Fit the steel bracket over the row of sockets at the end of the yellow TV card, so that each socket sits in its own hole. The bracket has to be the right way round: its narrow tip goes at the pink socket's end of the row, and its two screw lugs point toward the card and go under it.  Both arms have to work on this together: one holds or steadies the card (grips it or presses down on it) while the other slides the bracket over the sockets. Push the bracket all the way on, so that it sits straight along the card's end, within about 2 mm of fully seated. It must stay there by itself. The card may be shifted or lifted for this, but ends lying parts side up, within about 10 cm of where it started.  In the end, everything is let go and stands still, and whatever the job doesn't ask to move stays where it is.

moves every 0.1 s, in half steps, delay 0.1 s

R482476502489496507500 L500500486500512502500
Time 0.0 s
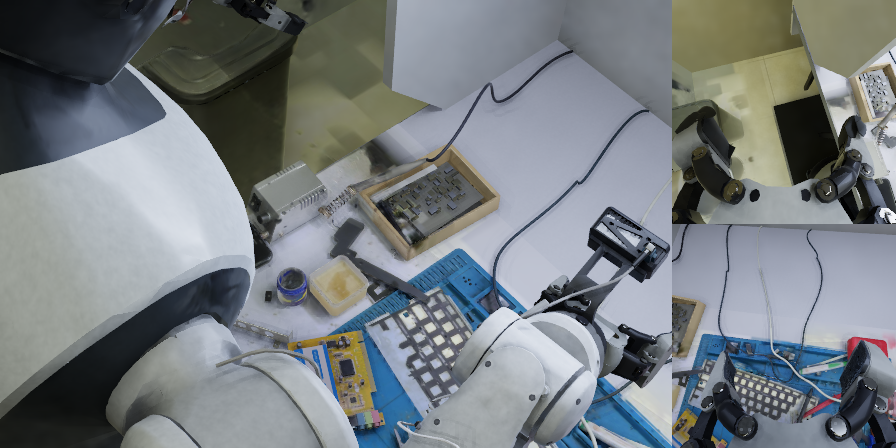C554 R578730392555559559574499432120e496722301 L492725504574559533543498410121e398716428

R463454504476492513500 L497500473502526502500
R475444511485492506500 L494502483502520502500
R472448513485490506500e617466479 L492504483502518504500
R455454509476490513500e730376405 L495502473502526504500
R472458503479490504500 L494502483502520504500
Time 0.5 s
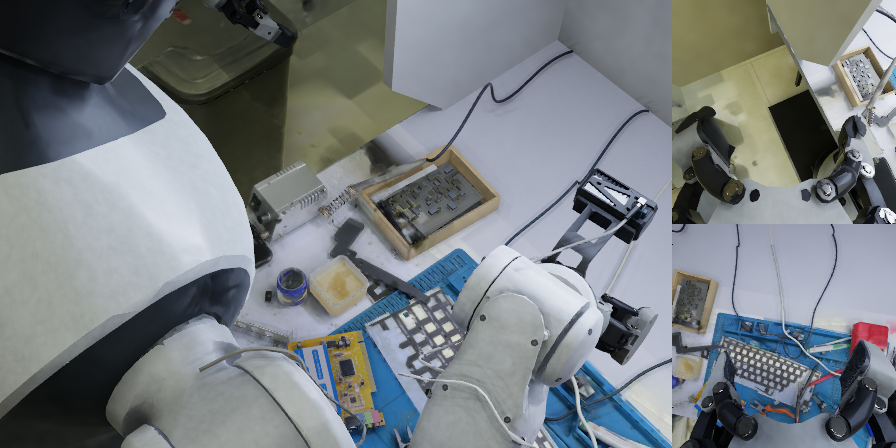C554 R569722393542574552578500437120e514717302 L492725497578560519524499403121e395714431

R471468493473490503500e676326453 L492504485502520504500
R449466502471488511500e655310497 L495502475502526502500e462474536
R474466497477492504500e599358515 L494504481500518502500e460472534
R468470500477492506500e571374534 L492506479501520506500
R449474506473490509500 L495504471502528504500
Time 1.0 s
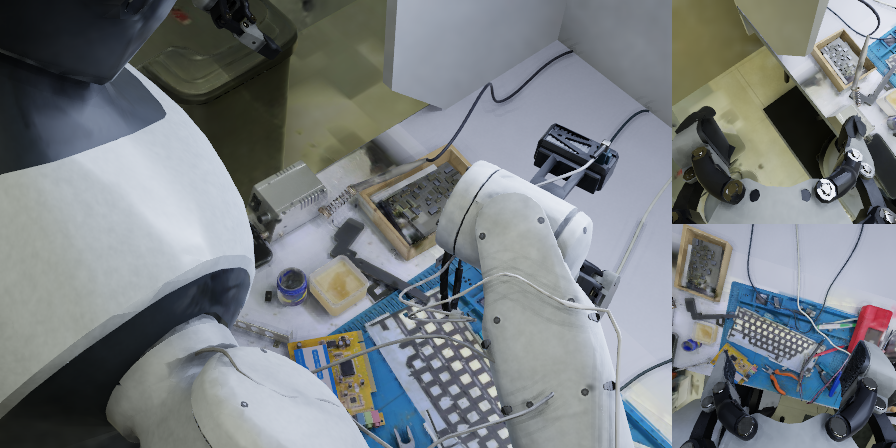C554 R555715394528589537584496446120e553678296 L491725491579561502502500400121e387708439

R465476508481492504500 L496502479502522502500
R463482510483492504500 L496504481502520504500e474468535
R441492508474492513500 L497502473502526504500e469458547
R457490509481492508500e516428556 L494504479502520504500
R459492510481492506500 L494506479500520504500
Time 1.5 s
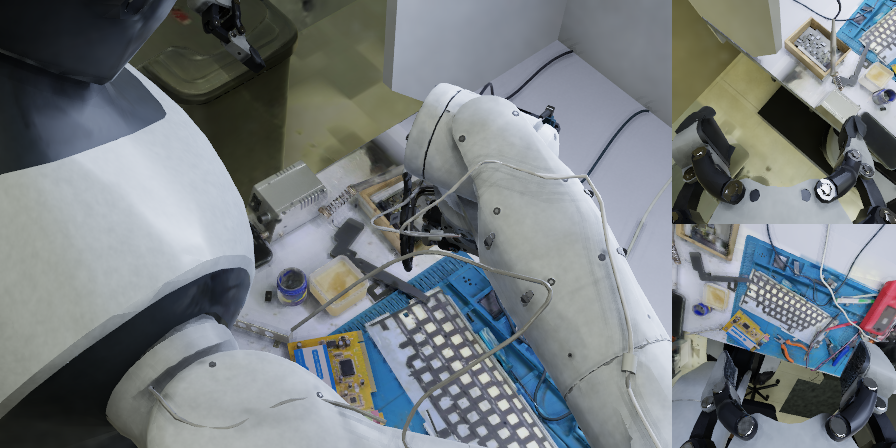C554 R542713395517596521588495453120e561658309 L490725485577563487483501401121e382702447

R441502508474490513500 L495502471500528504500
R453502509481492510500 L496502481502522502500e481458540
R457506509483494508500 L496502481504520502500e481454540
R441514508476492513500 L491506473501526506500
R453512507481492510500 L496502479500520504500
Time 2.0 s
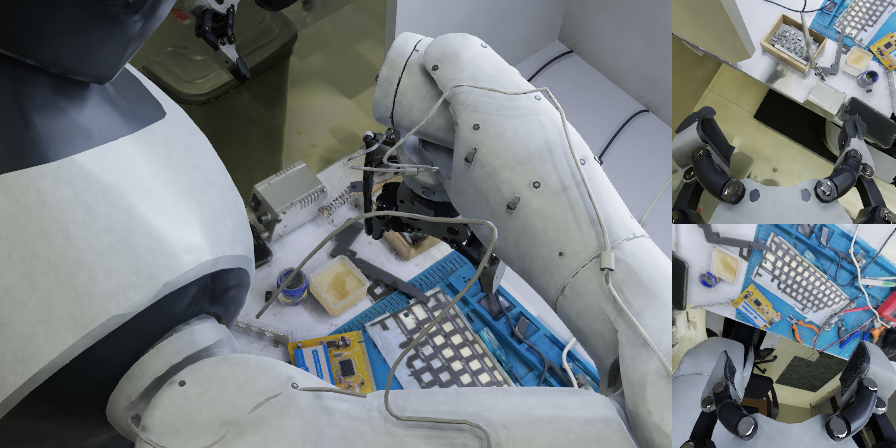C554 R528714397506600503592496460120e562648324 L488725479571564472462501407121e379693456

R455514507481492510500 L498502482502520502500
R441522508474490513500e482480574 L495502471502528502500e479374578
R455520507481492510500 L488508481503522506500e491394561
R461524510494482501500 L488508485503522508500
R449532508498472500500e481492548 L493504473502528504500
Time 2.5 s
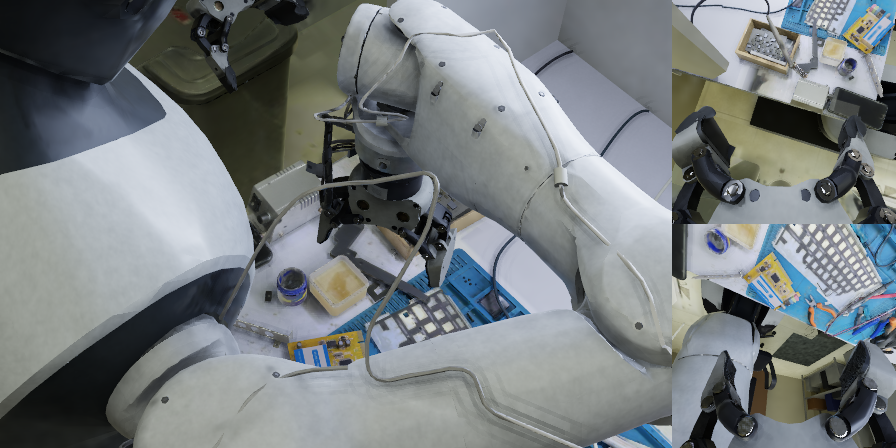C554 R516718398497599487595499468120e558645339 L488725472563566458444501417121e377673468

R453528503498476502500e481484542 L494502485504520504500
R461530504508480499500 L492500485504520504500
R455540509519480496500 L494498477502526502500
R456536499512484499500 L494496483504524502500e537432528
R460538498512484501500e494504513 L492496483504526502500e545428527
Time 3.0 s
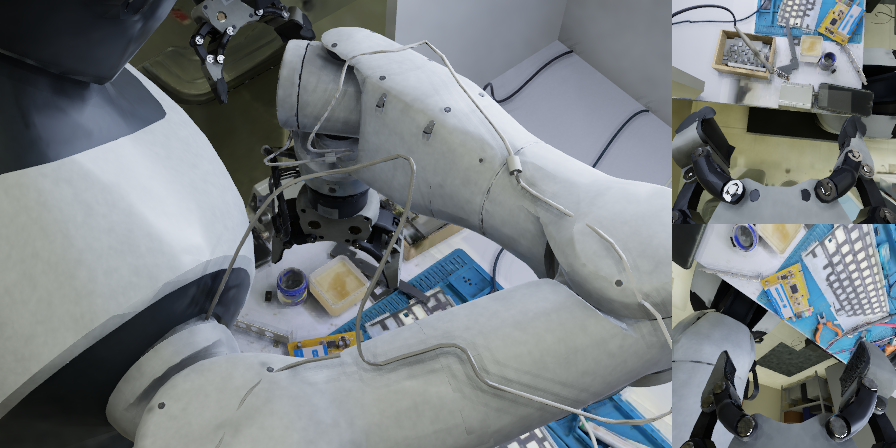C554 R504727400500600494599499487120e556646347 L487726466553567448429500429121e384657477

R463542504516482500500e494506513 L490496483504528504500e551426526
R468538498512482497500 L492496483504528504500e552434522
R480522498506490499500 L493496493504518502500e537452514
R484520498506492501500 L494496499504512502500
R486524502508492499500 L496498496504512502500
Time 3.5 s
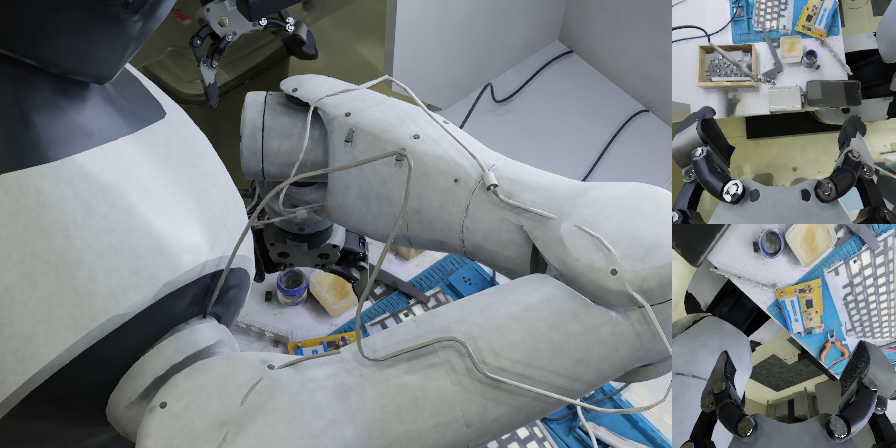C554 R497734402501600505600499499120e555649349 L485725462541569440418500443121e393646481

R484524496506492501500 L499498492502512500500
R486520498506494501500 L499500492500508500500
R488516499504494500500e497498506 L499500494500506502500
R490514497504496498500e495494508 L499500494500506502500
R494512499504494498500 L500500496502506500500
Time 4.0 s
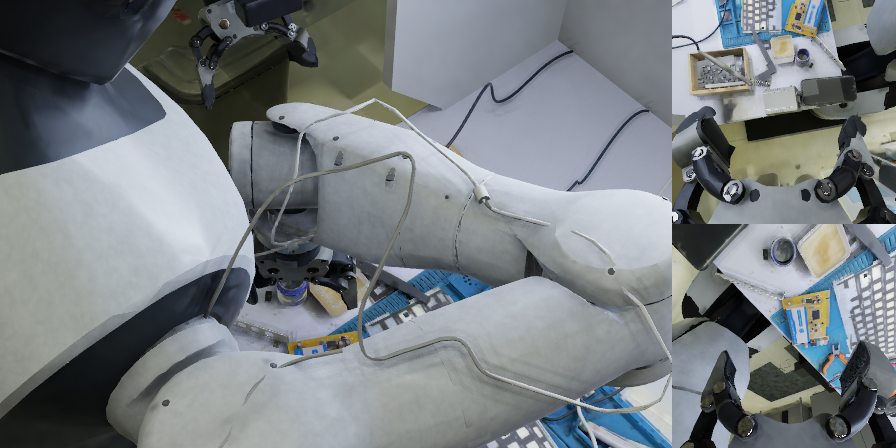C554 R494739402500599511600499505120e554652350 L484725460535569437413499450121e397642482

R492512497502494500500 L498500496502506500500
R492512499504496500500 L499498494500506500500e518480502
R494508499 L500500496e516482502
R496504498
hold
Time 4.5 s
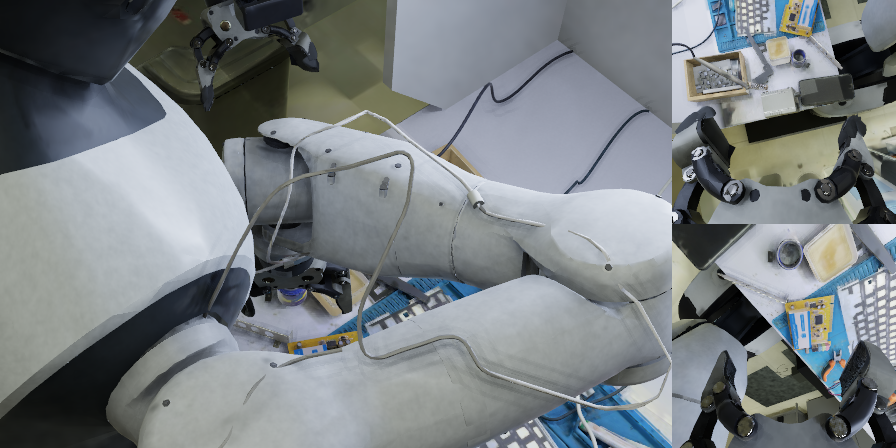C554 R492742402500599513600499508120e554652351 L484725459533570436411499454121e400639483

hold
hold
R494508503500484498460
R489516509498466498460
R491518511498462498460
R493518511500464498460
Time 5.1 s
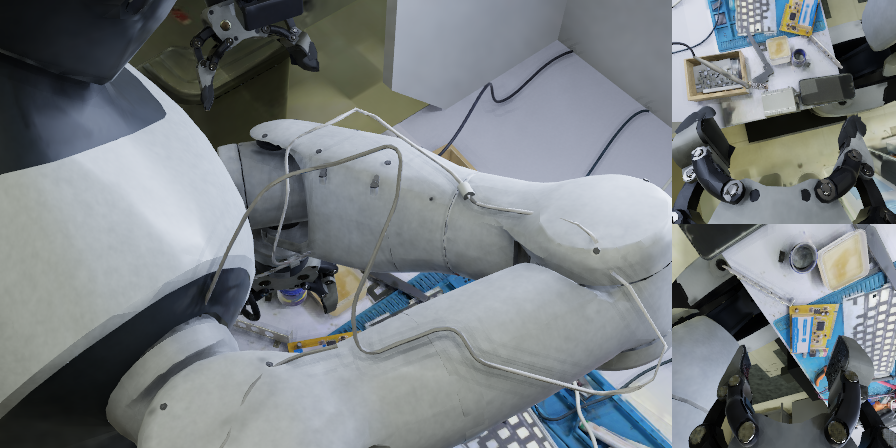C554 R490744403498599513597499524083e552651353 L484725459533570436411500454121e400639483

R493520509498464498460
R493520509498464498462
R495522510498464498478
R495522508498462498491
R495522508500462498500e491510513
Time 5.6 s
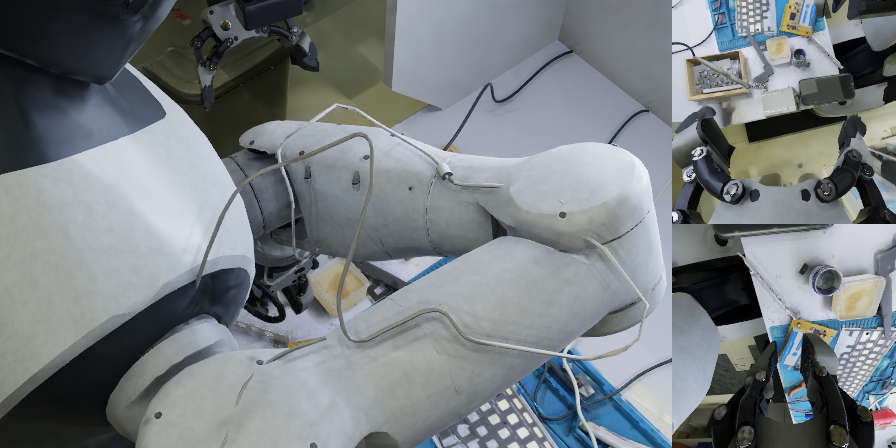C554 R487749405494599511583499556025e549649359 L484725459533570436411500454121e400639483

R497522508500464498500e493514511
R494526501498464500500
R496526504498464500500
R498524504498468500500
R500520502498472498500
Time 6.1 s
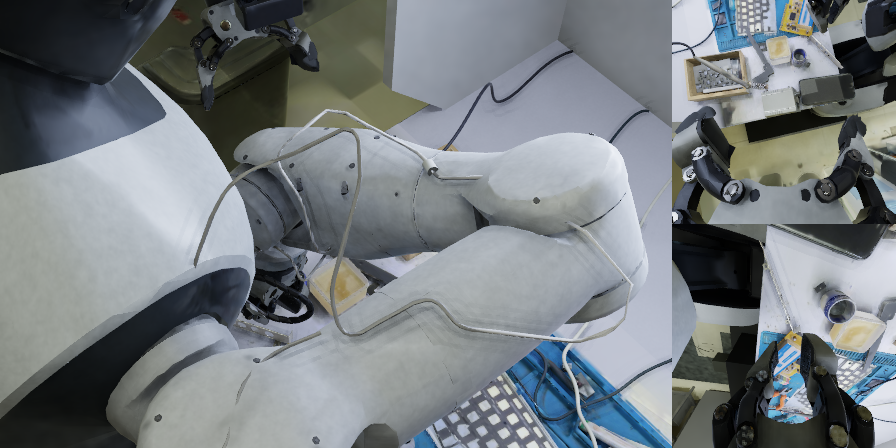C554 R486755406491599508559499581024e546651362 L484725459533570436411500454121e400639483

R500516500500476498500
R500510502500488500500
R502510502498490500500
R502512502500482500500
R500514500500478500500
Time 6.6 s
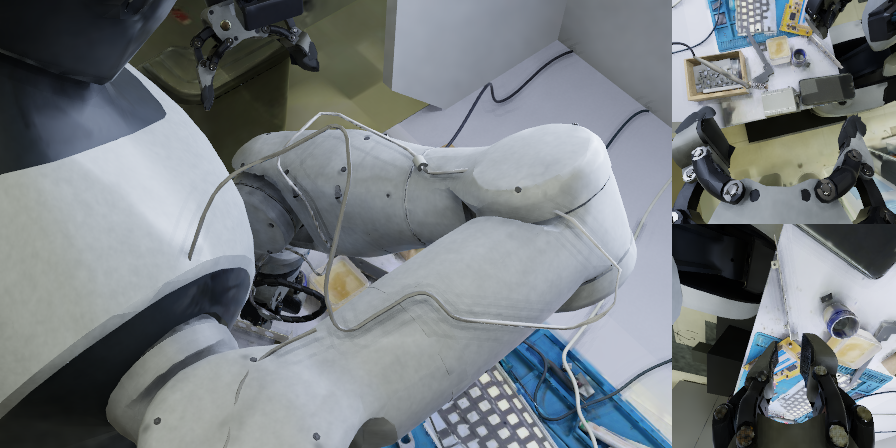C554 R486759406490599506542498591024e545651365 L484725459533570436411500454121e400639483

R502512498498484498500e498512502
R502506500500492498500e500512500
hold
hold
hold
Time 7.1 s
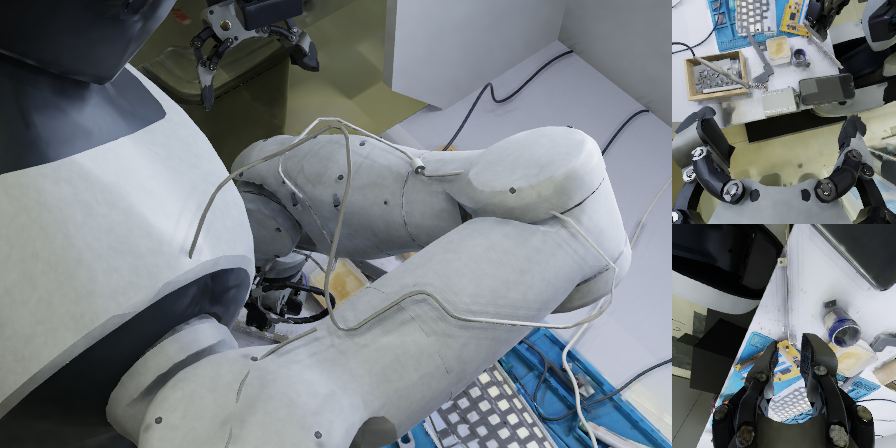C554 R486760406491599505535498594024e544653365 L484725459533570436411500454121e400639483

hold
R498512502
R498522502
R500524500
R502520500
R502510500
R502510500
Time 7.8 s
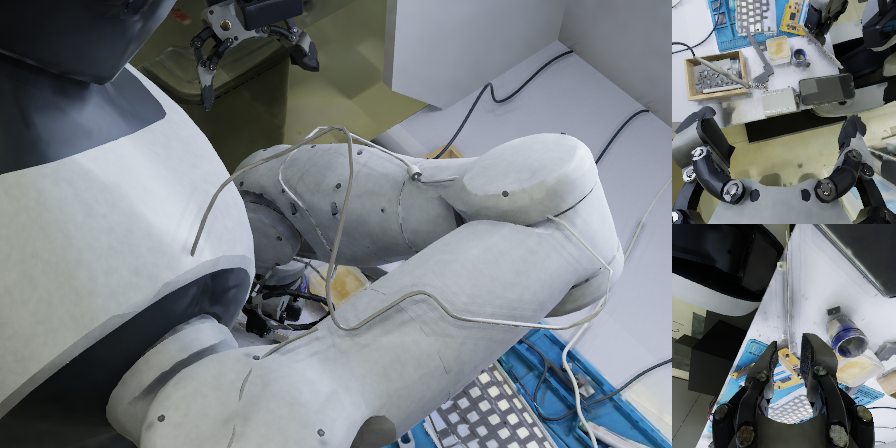C554 R486764406491599505535499594024e543655366 L484725459533570436411500454121e400639483

R500514500
R502516500
R502510500
R502508500
R500508500
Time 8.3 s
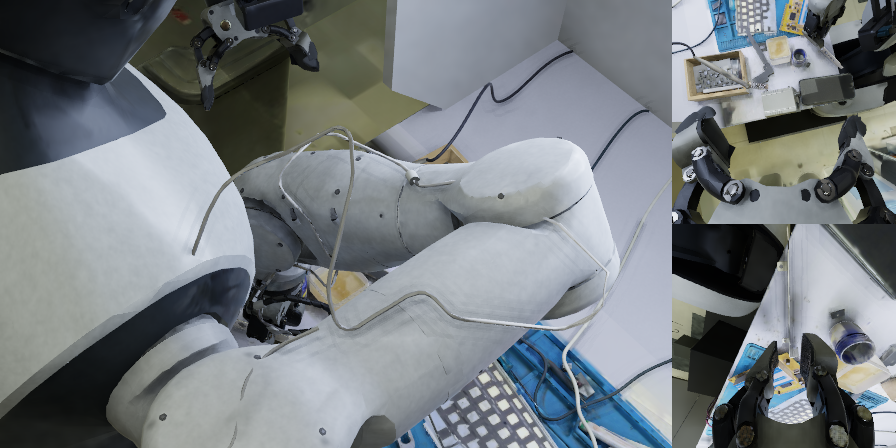C554 R486767406491599505535499594024e543657366 L484725459533570436411500454121e400639483

R502506502500502500475
R502504502500502500475
R502502500500500500488
hold
hold
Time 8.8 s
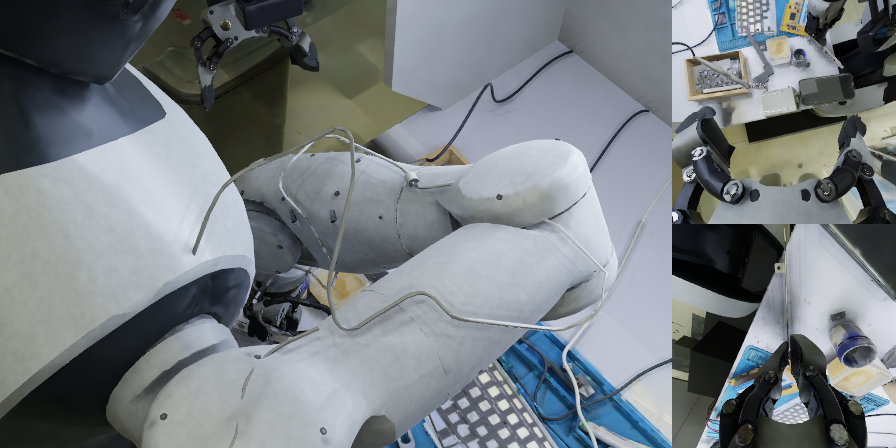C554 R485767406490599505535499594001e543657366 L484725459533570436411500454121e400639483

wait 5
R502482500 L500500500500500500460
R502464500 L500500500500500500460
R498460504500504500499 L500500500500500500460
R498466502500508500499 L500500500500500500464e514478500
R502470500502522500499 L500500500500500500476e518472500
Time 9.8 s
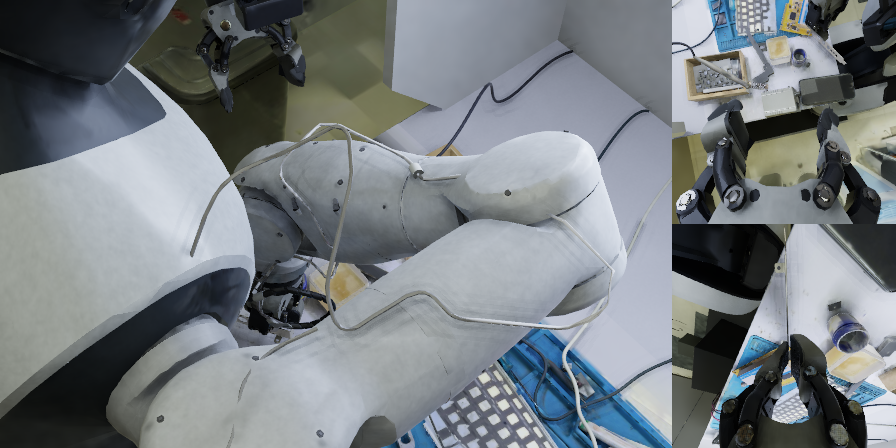C554 R486762405491600504538500593001e545654364 L485725459533569436411500454063e400639483

R504472498502534500499 L498500504502500502489
R505474492500538502499e523510472
R507476491500538502499e524512468
R507480487500538502499 Le520470498
R507482487502536502499 Le525466497
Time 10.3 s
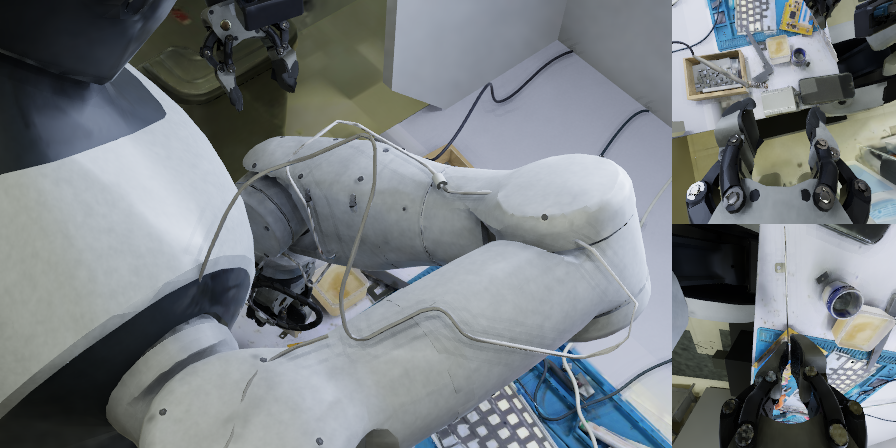C554 R489756403494600507567499574001e549655359 L485725459533569436411500454052e403636483

R510486485502536502499 L496500504
R512488483500536502499
R512490481500536502499 Le523474496
R512490481500538502499e518522464 Le529466495
R510492481500538504499e518526464
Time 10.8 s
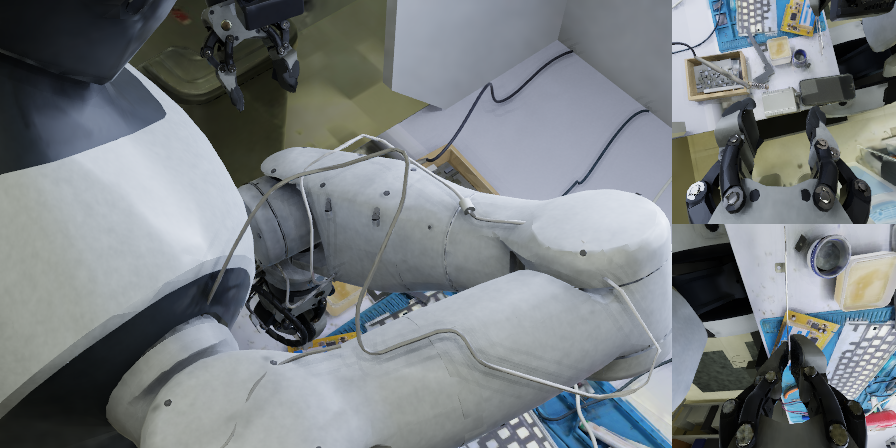C554 R493754400496600509586499551001e553656352 L484725459533570436411499454052e406631482

R508494483500538504499
R510496481500538502499
R510496481500536502499 Le529472495
R510498481500536502499 L507504477500502500500e539468494
R510498483502538502499 L509512457504506502500
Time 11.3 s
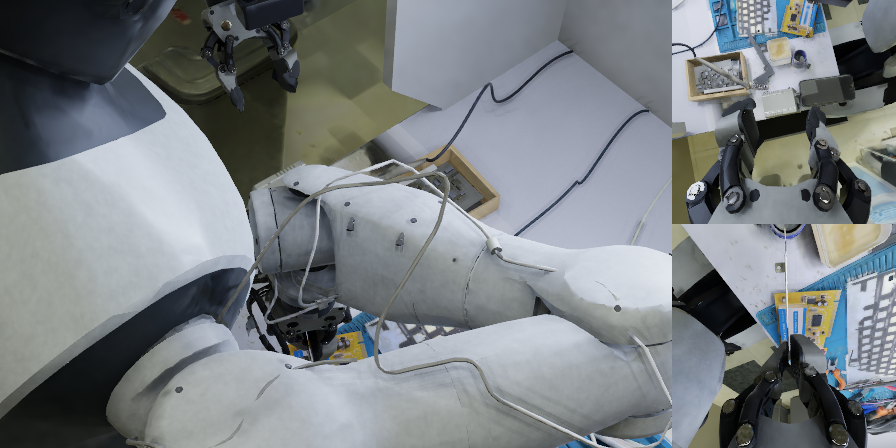C554 R497754395499600509598500518001e557661344 L485725458533570436411500454052e410628482

R510500481500538502499 L512514443504508502500
R510500479500536502499 L512514443502506502500
R510500481500538502499e507528458 L512518443502506500500
R513502477500538502499e501410528 L510520445502508500500
R505500490502522500499 L506512466
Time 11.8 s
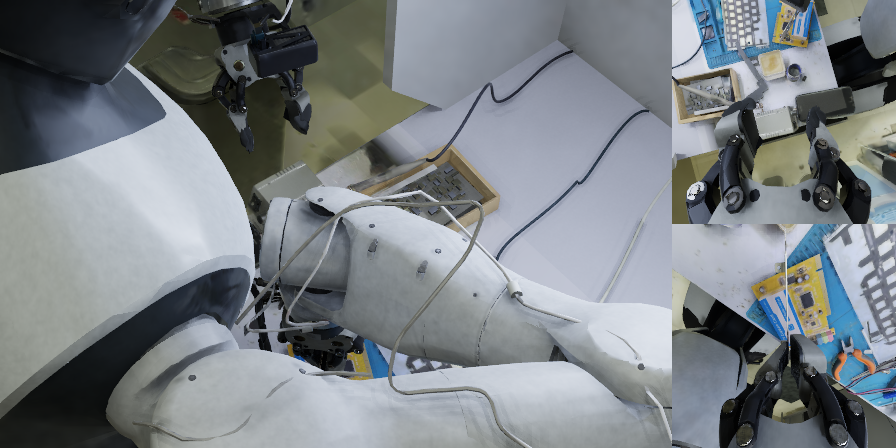C554 R500754390499600509599502484001e558664336 L488729445528572437409500459052e417625481

R524498487501528492499e491394549 L507514469502504502500
R528500481499534494499e491424529 L511520457504504500500
R523502478498536496499 L510524445502506500500
R516502480500536498499 L508526447502506502500
R511504477500536500499 L510530449502506502500
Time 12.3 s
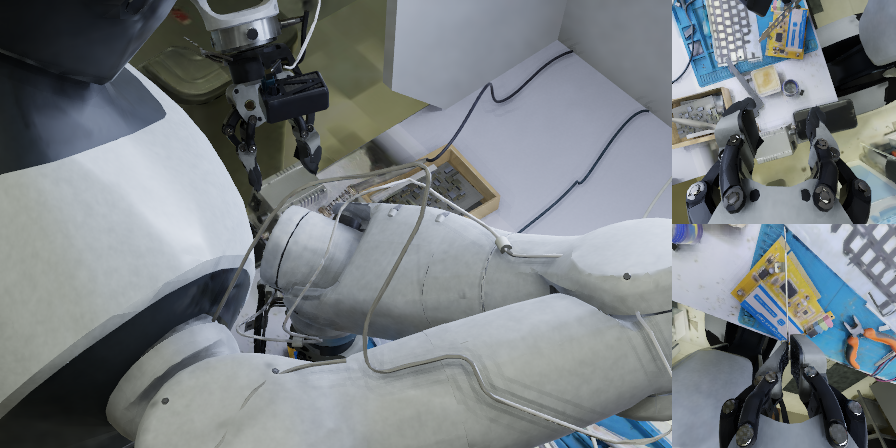C554 R504755386503600508589501455001e558649342 L490734434525574437407500463052e425626481

R511504475498536500499e506502485 L510530449502508502500
R507506475498536500499e506510481 L508532449504508502500
R506506479500536500499 L508534449504506500500
R503506476500538502499 L507536451502506502500e541526494
R500506478500538504499e504500486 L505536452502506502500
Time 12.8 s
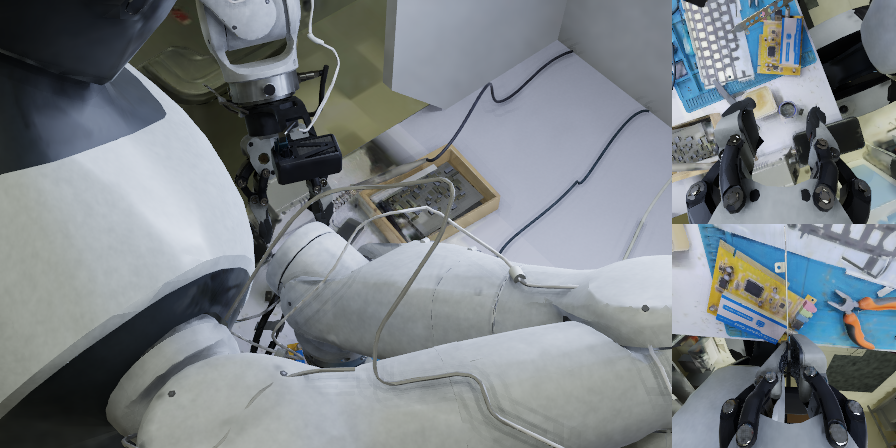C554 R508757380507600506569499427001e560652337 L493741421520576438405499469052e437630479

R500506478500536504499e500486500 L509538455502506500500
R509506477500534498499 L507540454504506502500
R502502486500520500499 L505524474
R498504486500518502499e497484512 L502522478502504500500
R497504488500524500499e496482514 L506528479
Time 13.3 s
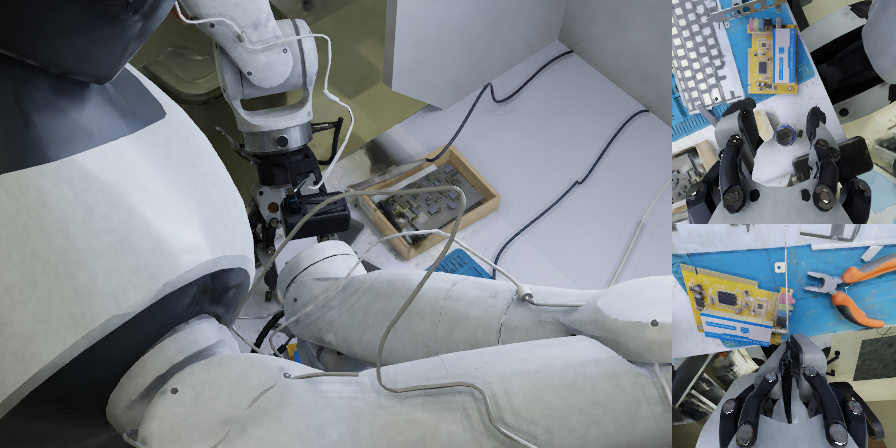C554 R509759375506600504542501409001e560652334 L495749411516578439403499474052e446637477

R504502484498520498499 L503528474502504502500
R497500492500510500499 L502516486
R497502492500508502499 L503514490e511512495
R495502493500512502499 L503516490e510514497
R497502494500512502499e500500500 L501516488500502500500
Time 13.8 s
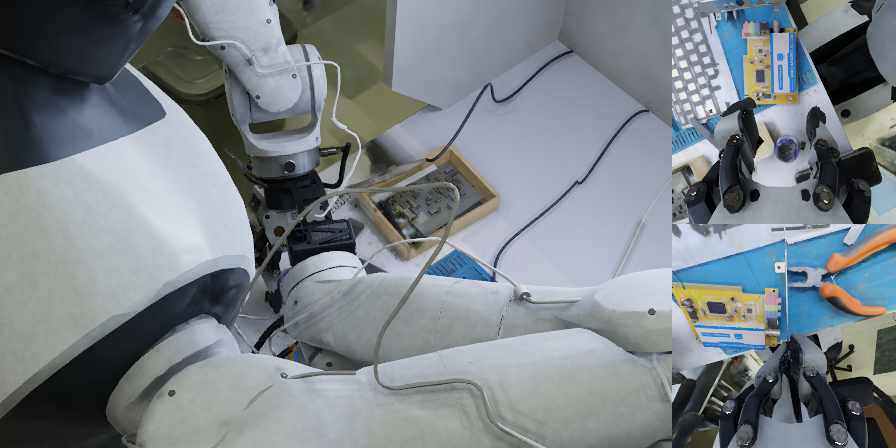C554 R510760372508600503530500404001e560651334 L496754406513578439403498476052e451641475

R495500493500508502499 L503514490
R497500494500508500499 L503514492
R496500496500508500499 L501514492502500500500
R495500493500508500499 L501514492
R496500498500506500499 L503510494
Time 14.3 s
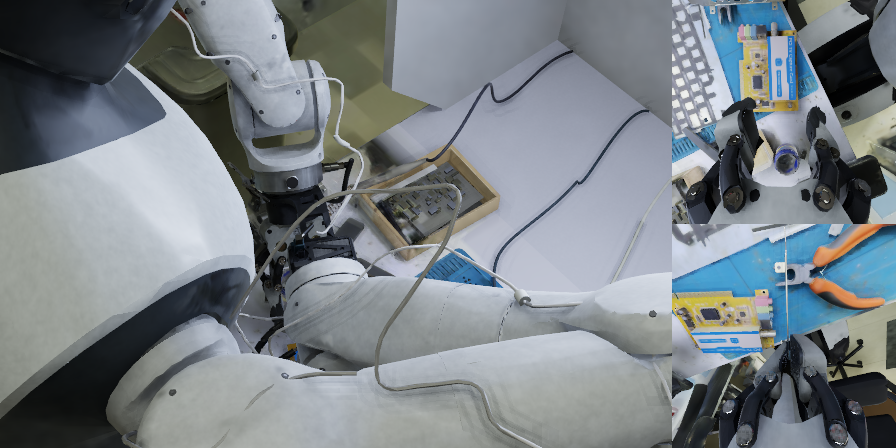C554 R509761370508600502523500403001e560651334 L496756404512578439403498477052e453643474

R494500497 L502506500
L502504502
L500504502
L500504502
L500504502
hold
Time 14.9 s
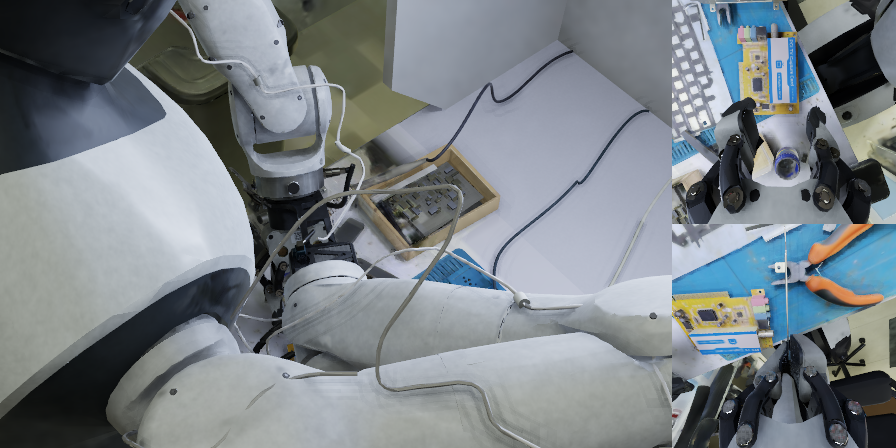C554 R509761370508600502521500402001e560652334 L496757403513579440403498477052e454644474

hold
hold
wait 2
L501514490
L502524482
L500526478
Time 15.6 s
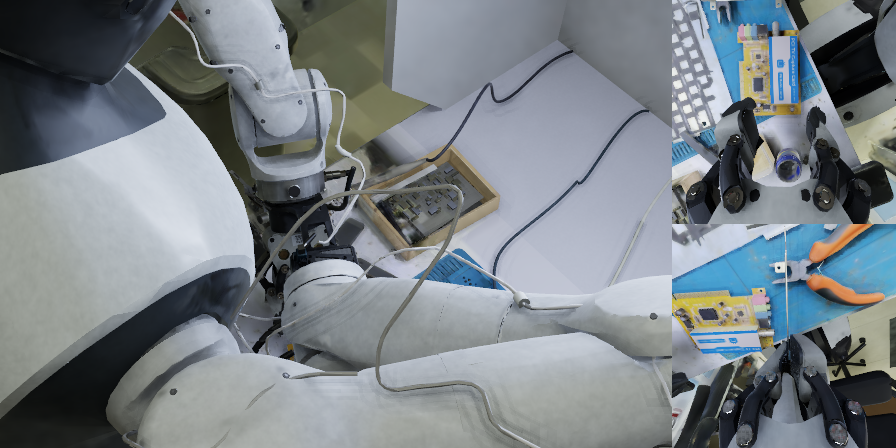C554 R509761370508600502521500402001e560652334 L497760401513579440403498477052e455645473

L502518486
L501514490
L501514490
L501514490
L501514492
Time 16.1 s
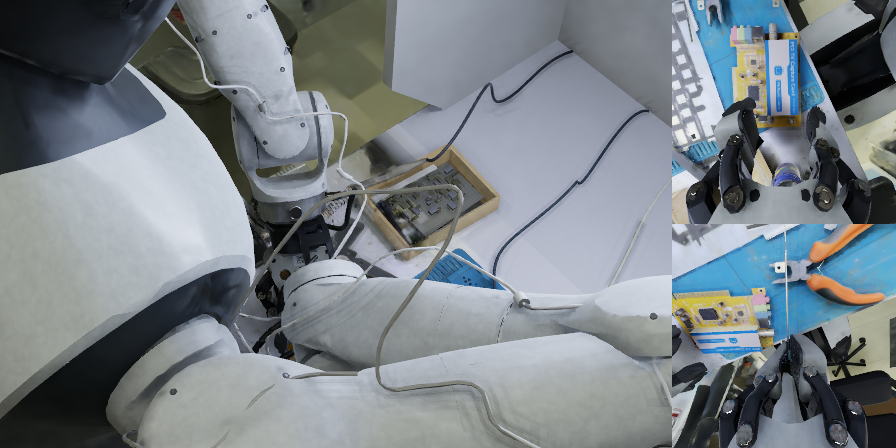C554 R509761370508600502521500402001e560652334 L497763399513579440403498477052e457649471

L501512494
L501512494
L501512494
L500506496502500500460
L500502498502500500460
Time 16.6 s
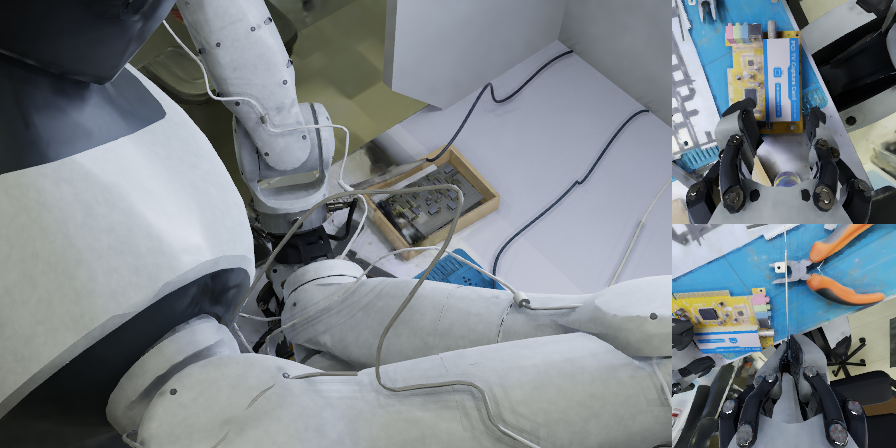C554 R509761370508600502521500402001e560652334 L497766398513579440403498477045e459651470

L500500498500500500462e494506503
L500500498500500500463e493506505
L498500498500500500463
L498500500500500500463
L498500500
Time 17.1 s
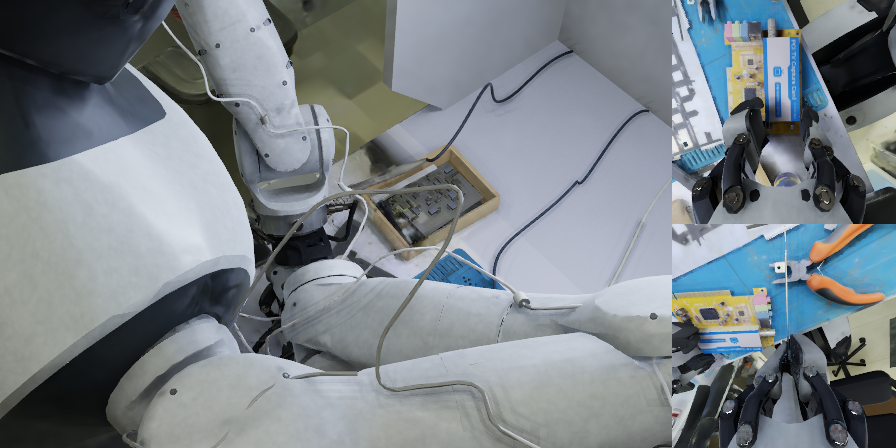C554 R509761370508600502521500402001e560652334 L497766398513579440403498477038e458651470

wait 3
R502502504 L504488500
R501504508 L508476501
R501504508 L518474504
R501504506500498502499 L519482506
R501504506 L519488506
R504504504 L514494504
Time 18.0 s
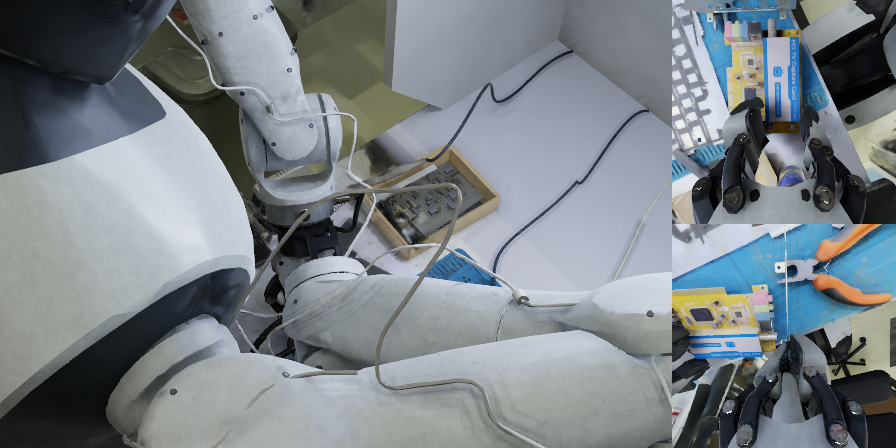C554 R509761371507600502521500402001e560652335 L499762398512579440403498477038e458649471

R502502504 L512496501
R502502504 L514496502
R502504504 L518496502
R502504504500498500499 L518496504
R502502504 L514498504
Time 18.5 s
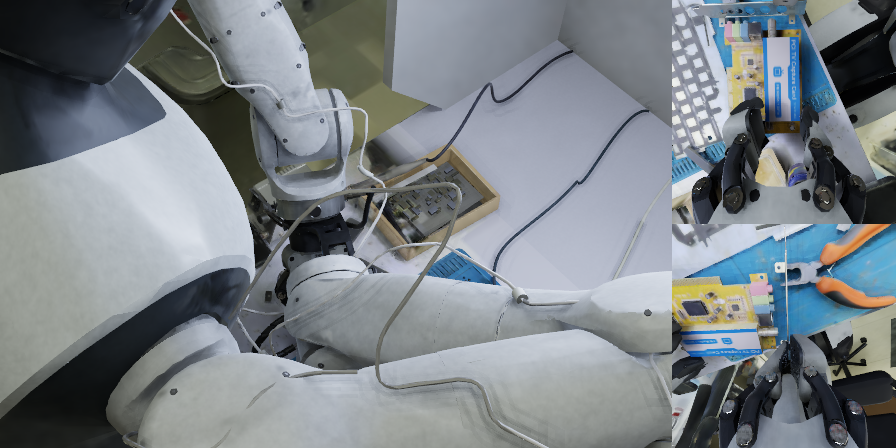C554 R509762372507600502521500402001e560653335 L502762399512579441403498477038e459649470

L508498501
L504498498
L502498496
L502498498
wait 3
R498500502500500496499
R498500504499500492499
R495500506
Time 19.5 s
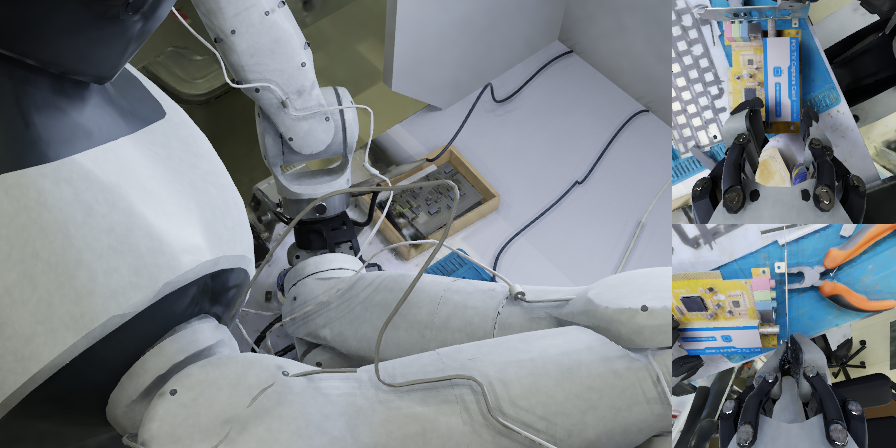C554 R509762373509600502522500402001e560653336 L504762400513579440403498477038e459649470

R495500510
R499500508
R499500508
R499500506
R497500506
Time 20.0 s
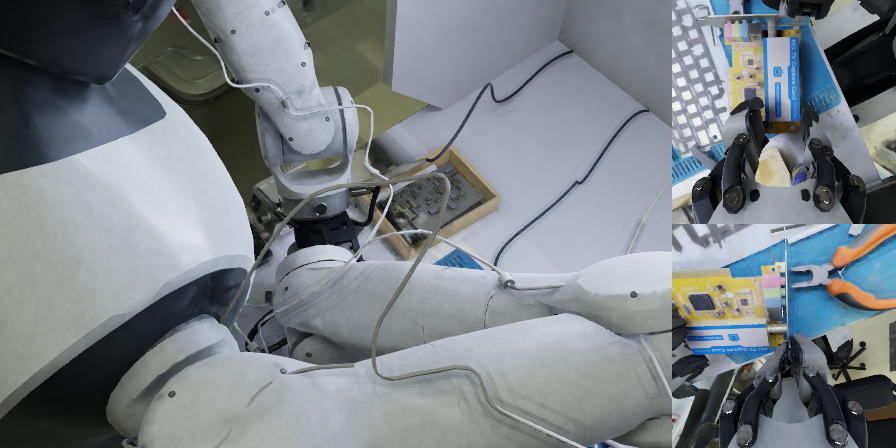C554 R509762375510599502522499402001e559654339 L504761400513579440403498477038e459649470

R496500504
R494500501
R498500502
R498500502
R500500504
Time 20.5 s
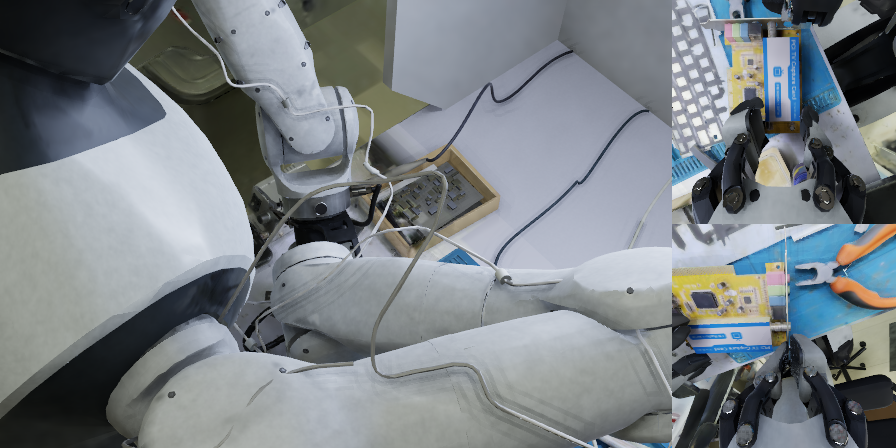C554 R508762376510599502522499403001e558654340 L504761400513579440403498477038e459649470

R500502504
hold
hold
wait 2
R500498500502500500514
R500498500502500500510
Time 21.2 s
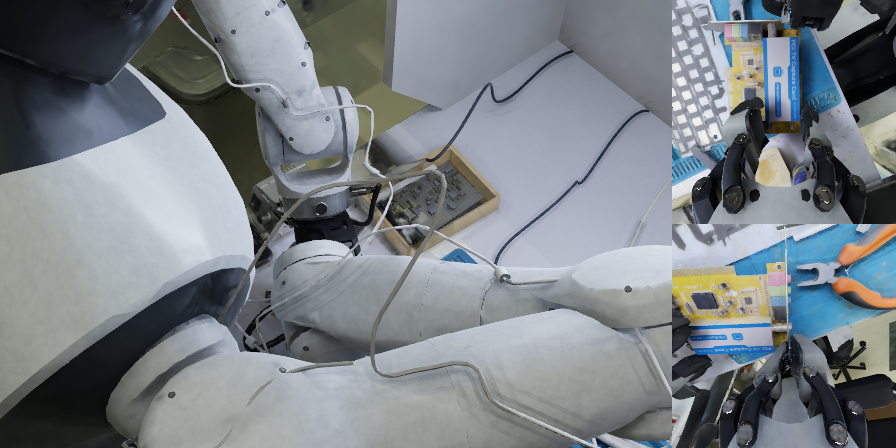C554 R508762376510599502522499403002e558654341 L504761400513579440403498477038e459649470

R500484498500500500506
R500468496
R502476498
R502492498
R502500496
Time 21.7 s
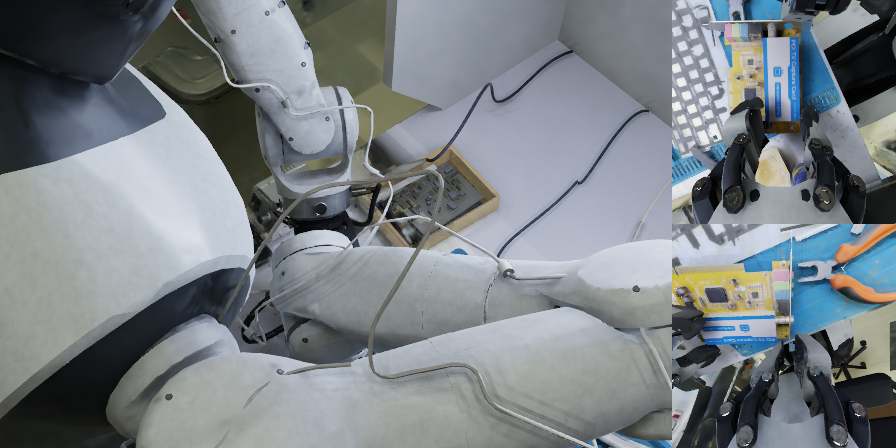C554 R508758377510599502522500402011e559651339 L504761400513579440403498477038e459649470

R502500496
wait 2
R498490486 L490500503
R497478473 L477502506
R496484481 L481502506
R496490483 L482508502
R494490481 L480512500
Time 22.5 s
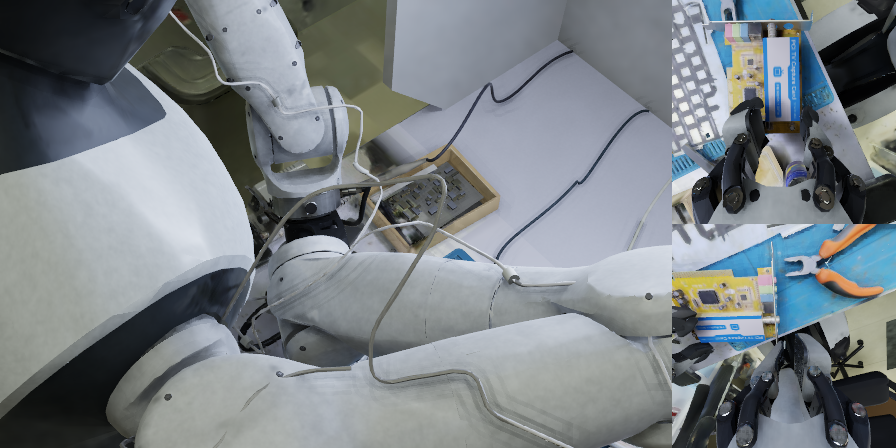C554 R507755373510599502523500403011e559649337 L501762400513579440403498477038e458649471

R492490479 L474514499
R495494489 L484508500
R497496490 L490510499
R497496490 L494512497
R497498488 L492514497
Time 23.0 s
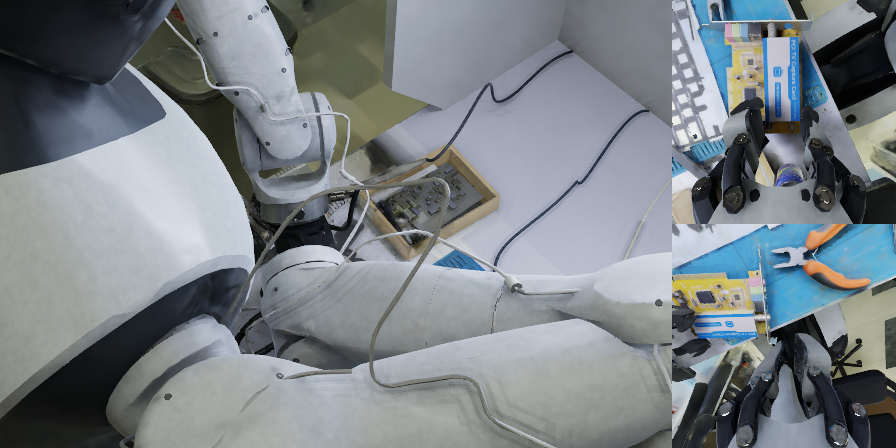C554 R506754369510599502523499403011e560648335 L498764399513579440403498477038e457650471

R499500494 L496512498
L496510498
L498508498
L498508498
L500506498
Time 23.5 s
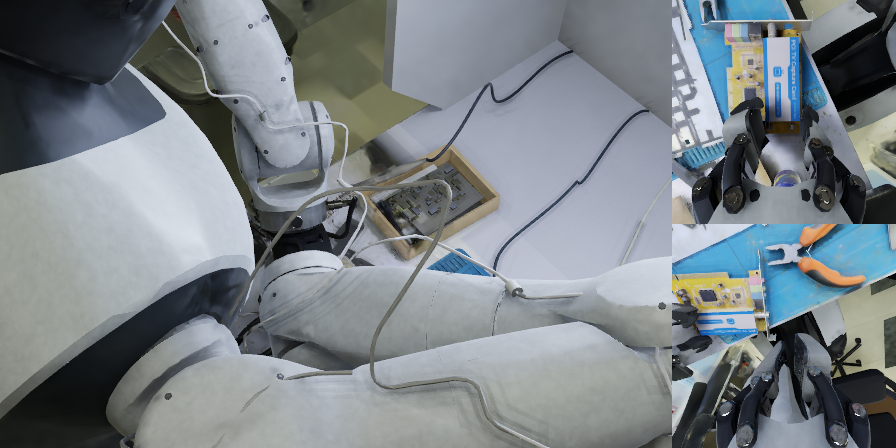C554 R506753367510599502522499403011e560648334 L497766398513579440403498477038e458651471

L500504498
hold
hold
hold
hold
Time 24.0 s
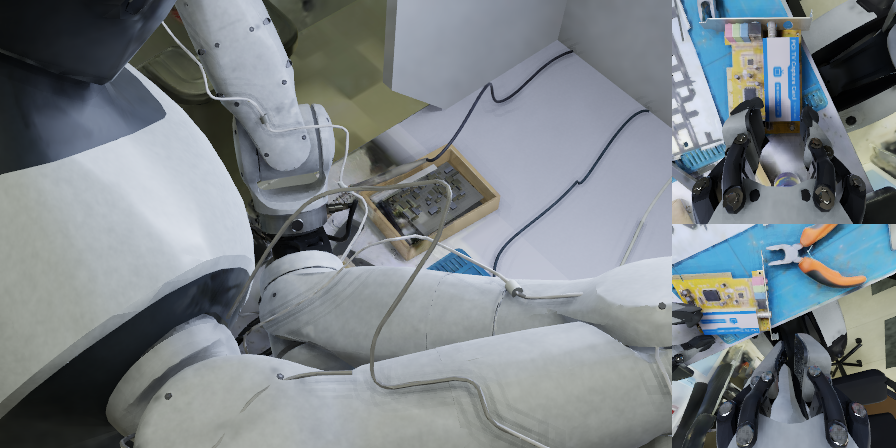C554 R506753368510599502522500403011e560648334 L497766398513579440403498477038e458652471

hold
hold
hold
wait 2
L500500500500500500515
L500500500500500500515
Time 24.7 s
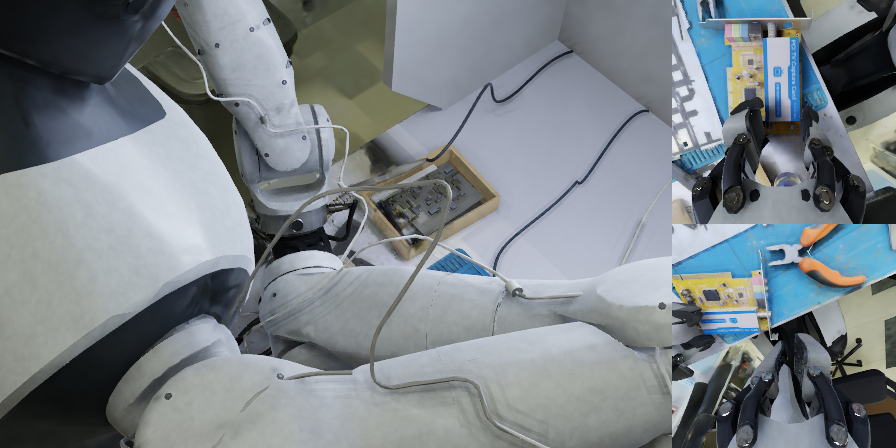C554 R506753368510599502522500403011e560648334 L497766398513579440403498477039e458652471

L500500500500500500513
L498502500
L498502500
L498500502
L500500502
L500486504
L499472508
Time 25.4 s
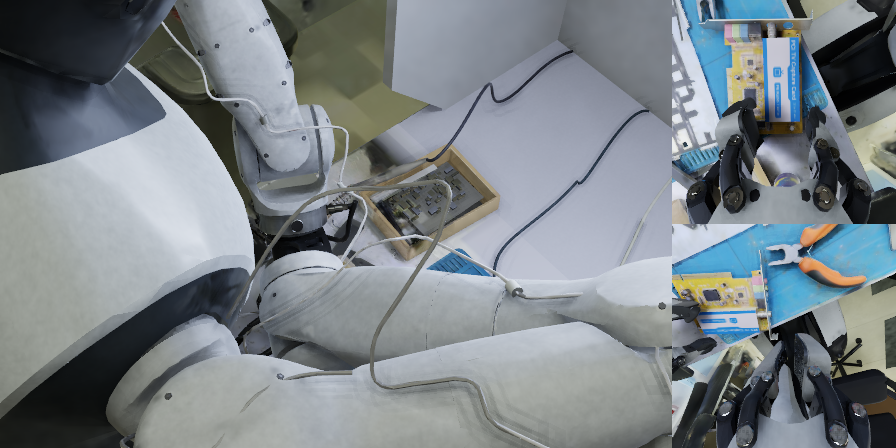C554 R506753368510599502522500403011e560648334 L497766398513579440403498477052e457651471

L498454518
L497444526
L499450530
L497460530e464474520
L496478518e474490513
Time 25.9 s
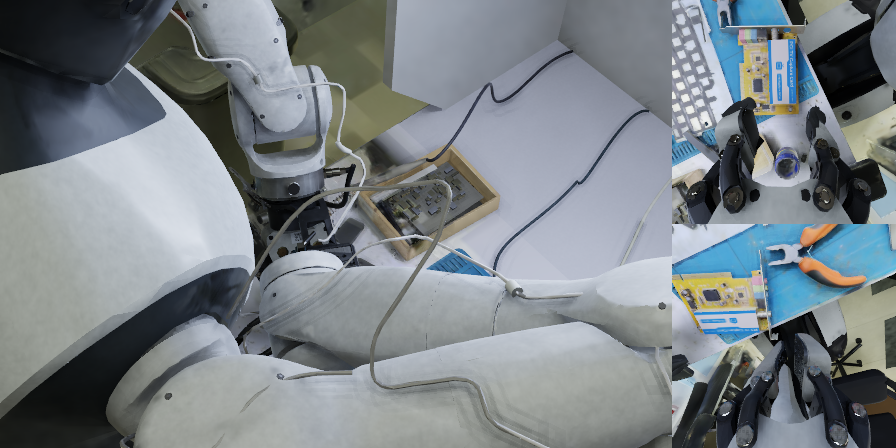C554 R506753368510599502522500403011e560648334 L496754404512579440403498477052e453643474

L502490504
hold
hold
hold
hold
